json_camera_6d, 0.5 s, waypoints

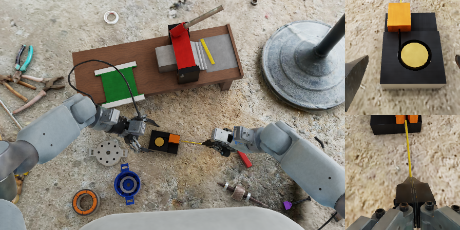R 108 101 1186, -64 11 76, 17 -94 29, 2. L -58 83 1180, 74 32 59, -18 94 -29, 89. Camera 1197, 0 -29 -96
{"right": {"position": [0.108, 0.101, 1.186], "rotation": [-0.751, -0.313, -0.581, 0.172, -0.943, 0.286], "gripper": 0.002}, "left": {"position": [-0.058, 0.083, 1.180], "rotation": [0.650, -0.107, -0.752, -0.176, 0.942, -0.286], "gripper": 0.089}}

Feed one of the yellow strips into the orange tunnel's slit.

{"right": {"position": [0.108, 0.099, 1.186], "rotation": [-0.751, -0.311, -0.582, 0.171, -0.944, 0.283], "gripper": 0.000}, "left": {"position": [-0.060, 0.090, 1.201], "rotation": [0.652, -0.109, -0.750, -0.174, 0.942, -0.288], "gripper": 0.090}}
